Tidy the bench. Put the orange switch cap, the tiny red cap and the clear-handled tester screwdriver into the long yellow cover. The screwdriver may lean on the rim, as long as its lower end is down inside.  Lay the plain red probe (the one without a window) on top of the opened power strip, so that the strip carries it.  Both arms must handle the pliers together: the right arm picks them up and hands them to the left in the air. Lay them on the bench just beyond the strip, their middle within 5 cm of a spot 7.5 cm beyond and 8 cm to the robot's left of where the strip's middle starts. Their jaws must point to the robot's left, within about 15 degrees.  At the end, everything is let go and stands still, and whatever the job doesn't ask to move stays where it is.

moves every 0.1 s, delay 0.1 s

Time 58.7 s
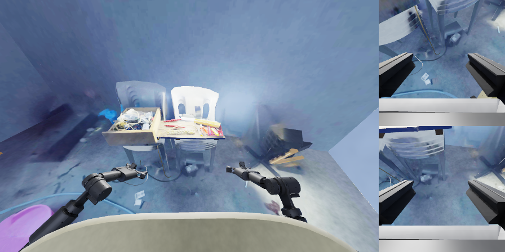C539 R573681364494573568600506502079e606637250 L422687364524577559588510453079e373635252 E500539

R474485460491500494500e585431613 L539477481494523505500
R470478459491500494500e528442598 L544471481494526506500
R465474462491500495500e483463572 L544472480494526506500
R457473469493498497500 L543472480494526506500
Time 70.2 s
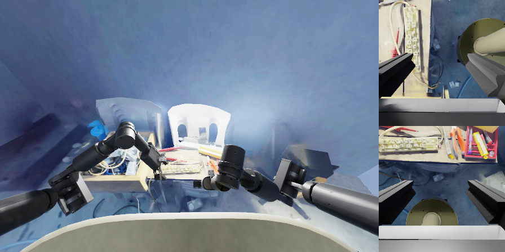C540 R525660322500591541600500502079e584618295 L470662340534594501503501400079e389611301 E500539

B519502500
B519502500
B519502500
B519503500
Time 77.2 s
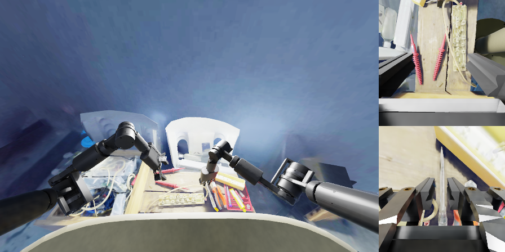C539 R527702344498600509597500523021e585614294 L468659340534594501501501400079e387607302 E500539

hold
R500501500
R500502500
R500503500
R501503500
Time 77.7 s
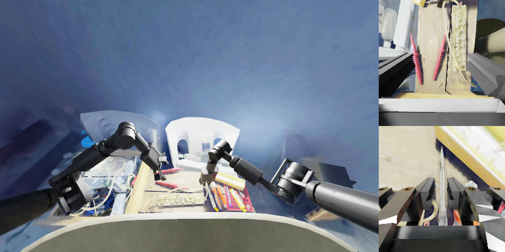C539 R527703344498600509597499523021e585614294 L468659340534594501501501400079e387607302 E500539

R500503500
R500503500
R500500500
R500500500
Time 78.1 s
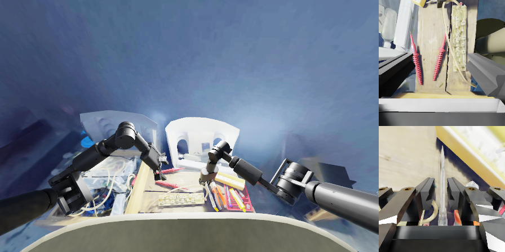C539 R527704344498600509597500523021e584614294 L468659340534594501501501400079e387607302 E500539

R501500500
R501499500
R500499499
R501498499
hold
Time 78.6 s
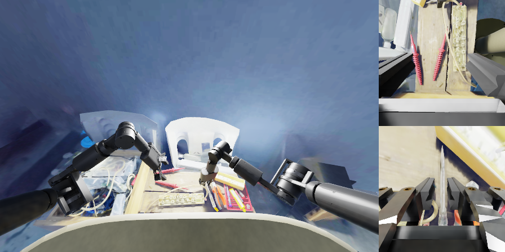C539 R527704344498600509597499523021e585614294 L468659340534594501501501400079e387607302 E500539

hold
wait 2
R500499500500500500492
R500498500500500500492
R500498500500500500489
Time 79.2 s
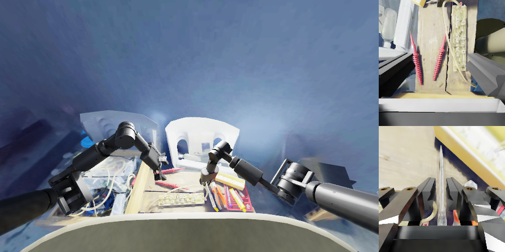C539 R527703344499600509597499523012e585614294 L468659340534594501501501400079e387607302 E500539

R500499500500500500492
R500500500500500500492
R500500500500500500495
R500493498500500500495
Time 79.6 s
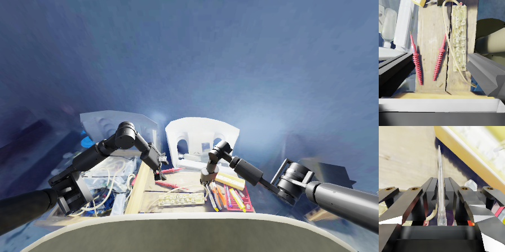C539 R527703343499600509597499523011e585614294 L468659340534594501501501400079e387607302 E500539

R501486495
R501468497
R501452500
R510464508498488501490
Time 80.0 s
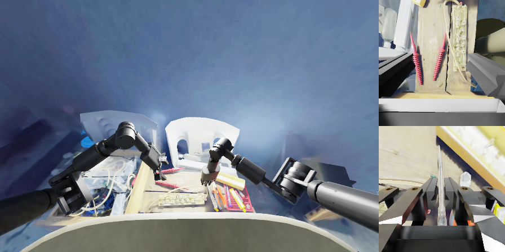C539 R528691341499600508597499523011e588612296 L468659340534594501501501400079e387607302 E500539

R520483514496476501490
R526494518496473501490
R526500519496471502490
R527502520496472502490
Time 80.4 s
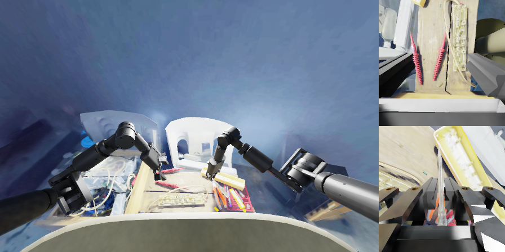C539 R538687348495600500578504562011e594605302 L468659340534594501501501400079e387607302 E500539

R526501519496473502490
R521500516496478501490
R516500513497483501490
R510500508498489501490
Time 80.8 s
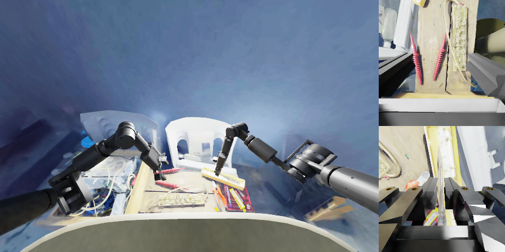C539 R548688355494600492551510586011e596599306 L468659340534594501501501400079e387607302 E500539

R506500505499494500490
R502499503500497500490
hold
hold
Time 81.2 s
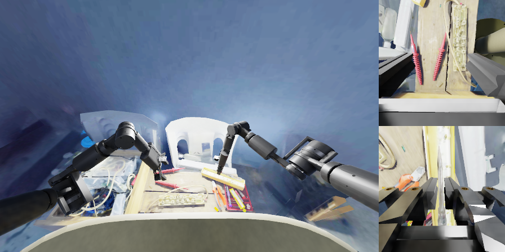C539 R549688356495599491546510588011e595597307 L468659340534594501501501400079e387607302 E500539

hold
R500505500
R500510500
R500515500
R500517501
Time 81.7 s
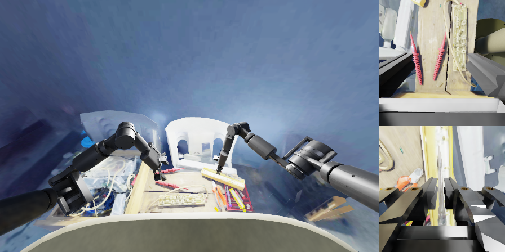C539 R549691357494599492546510588011e594597307 L468659340534594501501501400079e387607302 E500539

R499516499
R499515499
R499512499
R499509499
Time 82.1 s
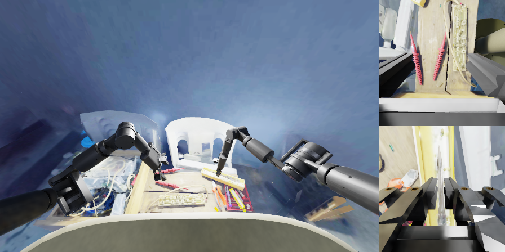C539 R549697357494599492547510588011e592598306 L468659340534594501501501400079e387607302 E500539

R500504499
hold
hold
hold
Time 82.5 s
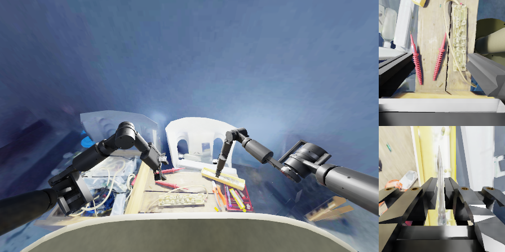C539 R548698357494599492546510588011e591599306 L468659340534594501501501400079e387607302 E500539

hold
R499500500500500500514
R500500500500500500508
R500499500500500500506
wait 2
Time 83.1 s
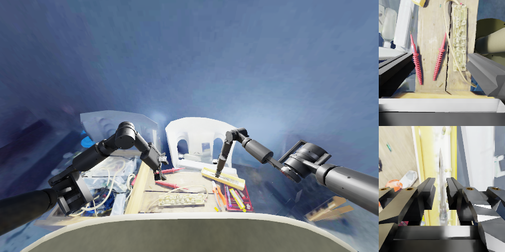C539 R548698357494599492546510588018e591599306 L468659340534594501501501400079e387607302 E500539

hold
R500494501
R501487502
R501472501
R500460500
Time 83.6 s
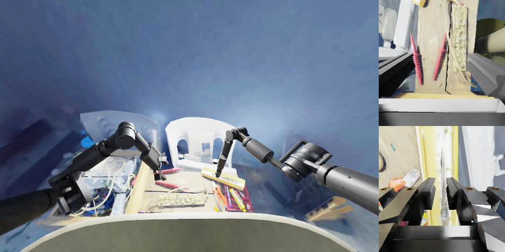C539 R549693356494599491547511588018e593599306 L468659340534594501501501400079e387607302 E500539

R489474480501498499500
R478491459502497498500
R474503449503497498500
R475508450503497498500
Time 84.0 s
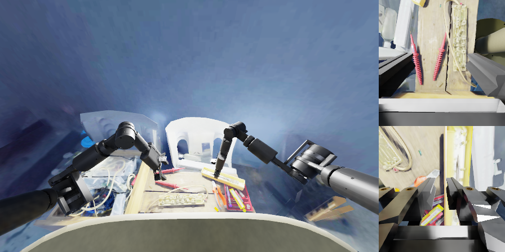C539 R540685343496600495545506589018e597603304 L468659340534594501501501400079e387607302 E500539

R476510452502496498500
R477509455503497498500
R479506462502497499500e489518485
R484505470501498499500e489515487
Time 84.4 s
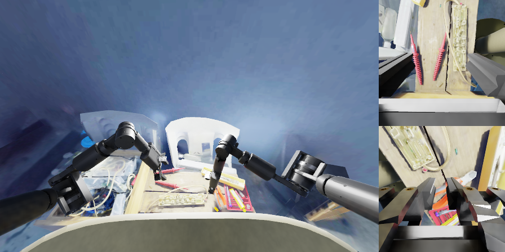C539 R531689324499600498541502591018e595611298 L468659340534594501501501400079e387607302 E500539

R490504481
R493502489501499500500
R497500495
hold
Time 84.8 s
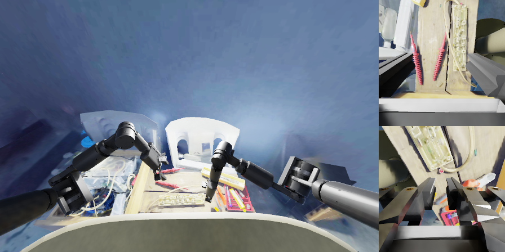C539 R528690319499600500541500591018e593614295 L468659340534594501501501400079e387607302 E500539

hold
hold
R501508499500502500500
R502515498500503499500
R503519498500504499500
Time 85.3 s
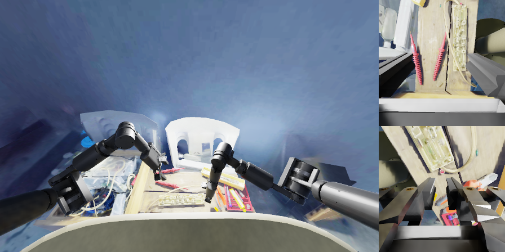C539 R528693318500600500543500590018e593615294 L468659340534594501501501400079e387607302 E500539

R504522498500505500500
R502519498
R501516499
R499512501
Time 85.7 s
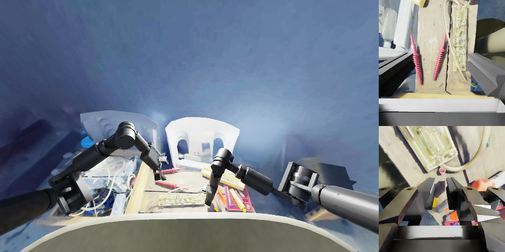C539 R529701318500600500547500588018e593618291 L468659340534594501501501400079e387607302 E500539

R497509502
R495505502
R494501502
R494499503
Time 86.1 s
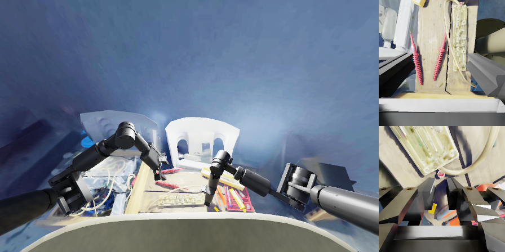C539 R528704318500600499547500588018e592618291 L468659340534594501501501400079e387607302 E500539

R494499503
R496500502
hold
hold
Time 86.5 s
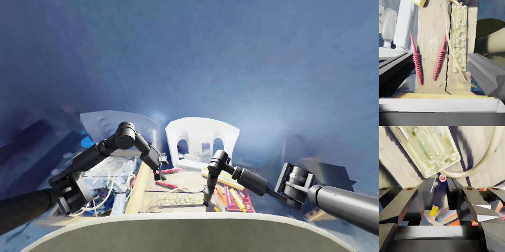C539 R526704318501600499547500588018e590618291 L468659340534594501501501400079e387607302 E500539

hold
R499499501
R498499502
R497499502
R497499502
R498499502
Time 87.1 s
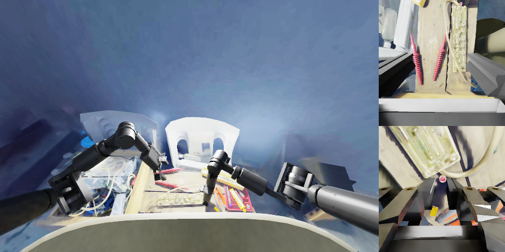C539 R526704319501600499547501588018e589618291 L468659340534594501501501400079e387607302 E500539

R499500500
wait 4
R500500501500500500495
R500500502500500500495
R500499501500500500494
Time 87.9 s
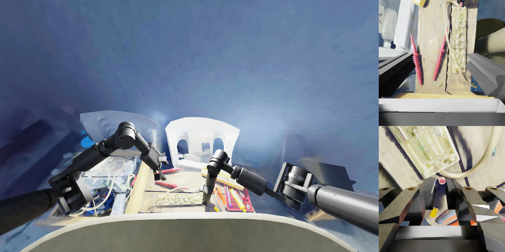C539 R526704319501600499547500588012e589618291 L468659340534594501501501400079e387607302 E500539

R500499500500500500495
R500500500500500500495
R500500500500500500495
R500500500500500500495
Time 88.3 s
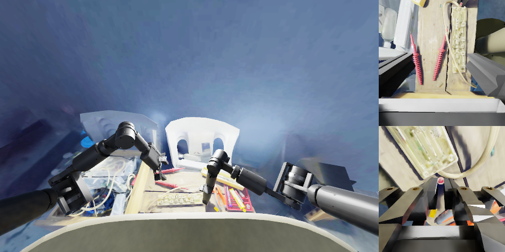C539 R525704319501600499547500588009e589618291 L468659340534594501501501400079e387607302 E500539

R504494498500500500495
R508489496500500500506
R506471498
R502455500
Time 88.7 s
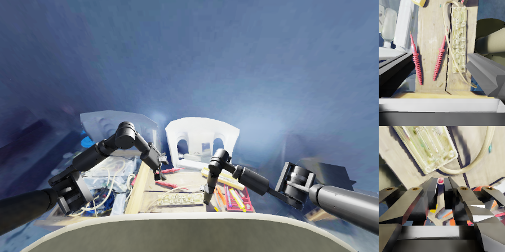C539 R528697318501600499547500588009e591617292 L468659340534594501501501400079e387607302 E500539

R505461510502508500500
R509472518504516501500
R512486522505523502500
R514498525506528502500
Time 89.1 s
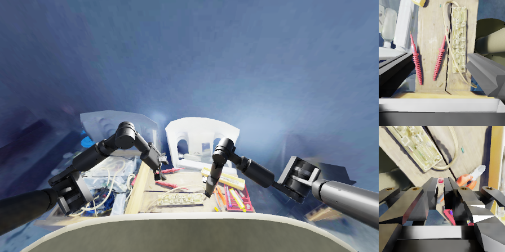C539 R530684325499600505566497575009e593614295 L468659340534594501501501400079e387607302 E500539

R515502528507529502500
R515504527506529502500
R515505527506528502500e499510490
R515505528506528502500e496510490
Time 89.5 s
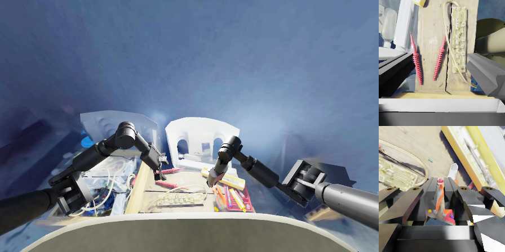C539 R536685338500599515592494538009e595617293 L468659340534594501501501400079e387607302 E500539

R515505527506529502500
R515504527506529502500
R514504526506528502500
R514504526506527502500
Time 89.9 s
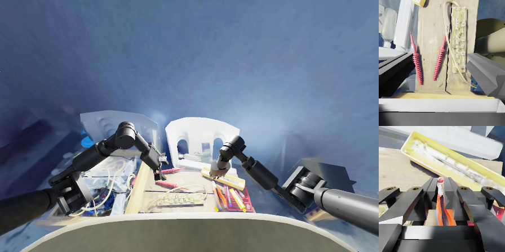C539 R543687350506597523600496492009e593620290 L468659340534594501501501400079e387607302 E500539

R511503521505522501500
R509502516504517501500
R506501510502511501500
R504501507501506500500
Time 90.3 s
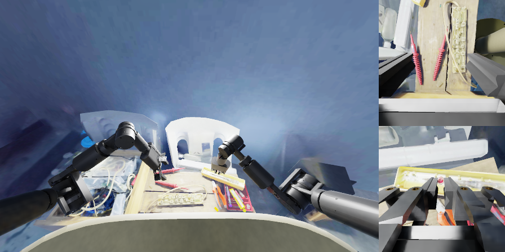C539 R547689357511596527594499466009e590620289 L468659340534594501501501400079e387607302 E500539

R501500503501503500500
hold
hold
hold
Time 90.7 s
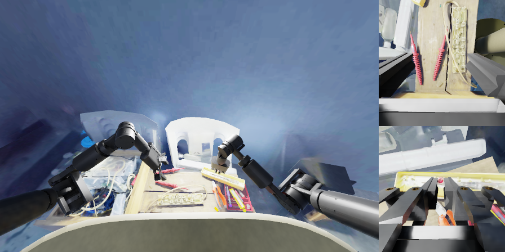C539 R547689358512596527593499463009e589620289 L468659340534594501501501400079e387607302 E500539

hold
R500506500
R500513500500501501500
R500516499
R500517499
R500514499
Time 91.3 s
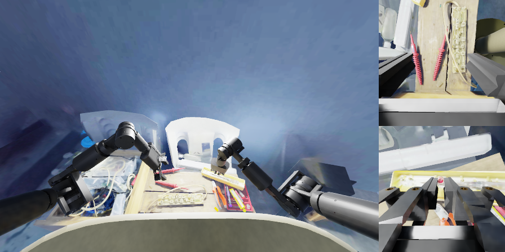C539 R547695358511596527593500462009e589621288 L468659340534594501501501400079e387607302 E500539

R501511500
R500505500
hold
hold
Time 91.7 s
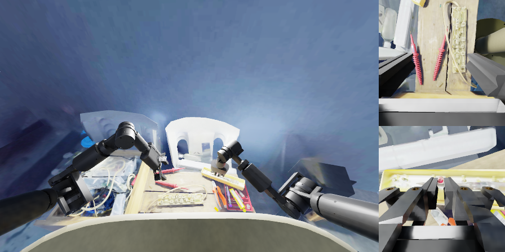C539 R547698358511596527593500462009e589622287 L468659340534594501501501400079e387607302 E500539

hold
R500500500500500500514
R500500500500500500513
R500500500500500500510
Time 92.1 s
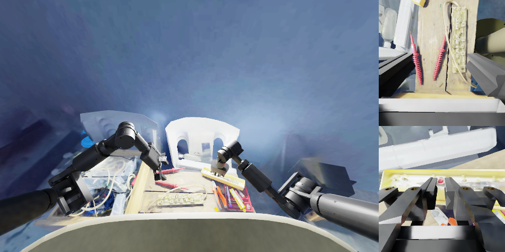C539 R547698358511596527593500462020e589622287 L468659340534594501501501400079e387607302 E500539

hold
hold
hold
R500493500 L499502500500501501460
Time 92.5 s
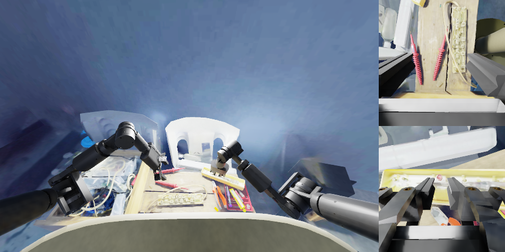C539 R547698358511596527593500462021e589622287 L468659340534594501501501400079e387607303 E500539

R500487500 L499505501500502502460
R501473499 L499513501500503503469
R501460497 L499519501501504504489
R502467490499490500500 L499527502501506506506e516507497
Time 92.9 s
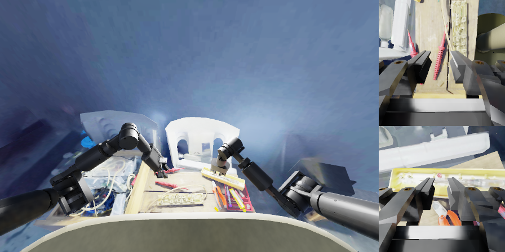C539 R547687356511596527593500463021e591621288 L467664340530596500496501400034e389607303 E500539

R503478482498479500500 L498533502501508508500e522509496
R505485477498475500500 L498534501500507509500
R506491472497473500500 L499533502500507509500
R506493472497474500500 L499528503501507507500
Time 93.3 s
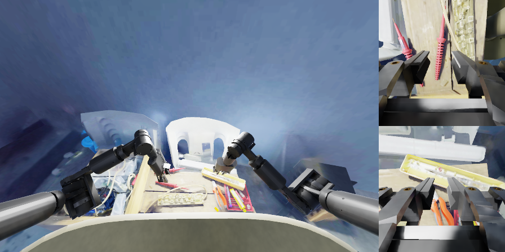C539 R548679347501597526600500499021e601620289 L466679341516599498484500401037e397610302 E500539

R506494474498476500500e525501494 L499524502501506506500e520511492
R505495479498481500500e520500495 L499520501501504505500e521512490
R504496483498485500500 L500516499500503503500
R503497489499490500500 L500510500500503502500
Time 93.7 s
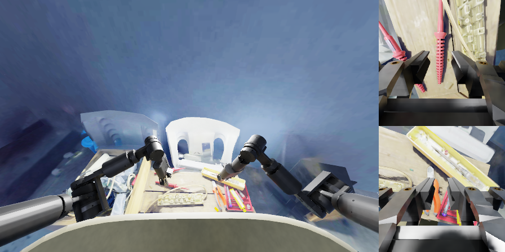C539 R550677337493597521595500530021e611621287 L466688342509600498476500403037e404612300 E500539

R502499494500495500500 L500505500
R501499497 Le507505495
Le507504495
hold
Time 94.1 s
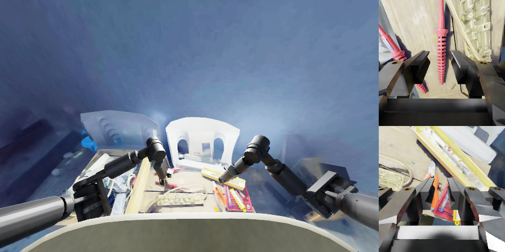C539 R551677336492597521594500534021e613620286 L465689342508600499475501403037e405613299 E500539

hold
hold
L501506500
L503512499
L504518498500501501500
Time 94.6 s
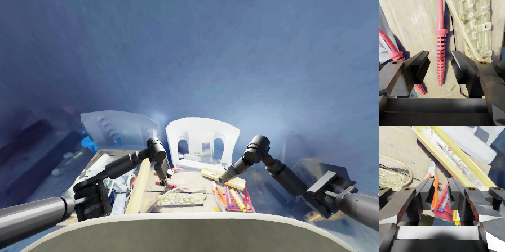C539 R551677336492597521594500534021e613620286 L466692342508600498476500403037e406614298 E500539

L505521499
L503519499e510507492
L501517499e508508491
L501513499
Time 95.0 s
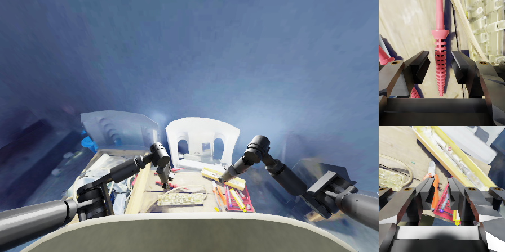C539 R551677336492597521594500534021e613620286 L467700342507600498474500403037e409616296 E500539

L501510500
L501505500
hold
hold
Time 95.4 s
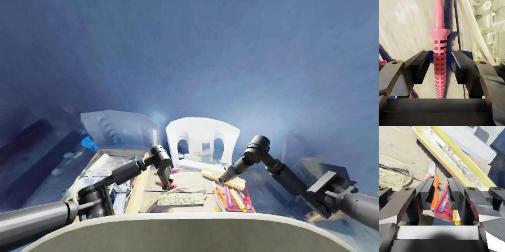C539 R551677336492597521594500534021e614620286 L467703342507600498474500403037e410617295 E500539

hold
L500500500500500500495
L500500501500500500495
L500499501500500500490
L500499500500500500490
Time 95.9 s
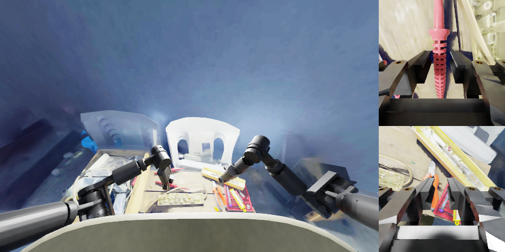C539 R551677336492597521594500534021e614620286 L467703342507600498474500403030e410617295 E500539

L500500499500500500490
L500500500500500500490
L500500500500500500490
L500500500500500500495
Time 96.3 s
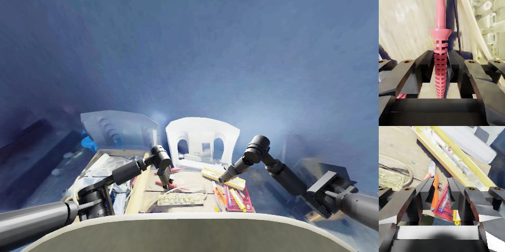C539 R551677336492597521594500534021e614620286 L467703342507600498474500403021e410617295 E500539

L500500500500500500495
L500500500500500500495
L499500500500500500505
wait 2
L500496500500498500500
L500493500500496500500
